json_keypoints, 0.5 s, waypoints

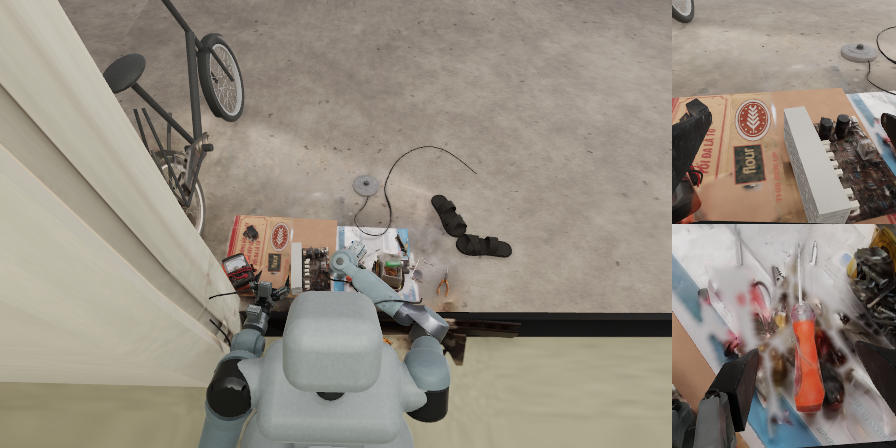R 555 -102 94, 41 -23 -89, -57 -82 -5, 67. L 424 211 271, 96 -14 -26, -14 -99 0, 101. Camera -119 9 1451, 54 -1 -84, 2 -100 3
{"right": {"points": [506.1, -74.5, 199.9, 579.7, -66.2, 96.0, 530.1, -137.2, 91.4]}, "left": {"points": [309.8, 228.3, 302.1, 415.6, 151.3, 271.1, 433.2, 271.5, 270.8]}}

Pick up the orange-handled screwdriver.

{"right": {"points": [509.5, -72.6, 188.0, 582.6, -68.3, 83.8, 531.7, -137.2, 80.5]}}
